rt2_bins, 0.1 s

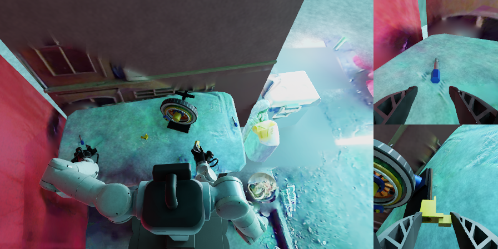R 396 -134 72, 93 6 -36, -24 -64 -73, 39. L 432 574 43, 78 41 -48, 46 -89 0, 45. Camera -169 -33 1320, 50 -3 -86, -5 -100 0

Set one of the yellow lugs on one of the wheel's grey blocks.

0 134 135 129 139 124 129 175 128 128 128 128 128 128 115
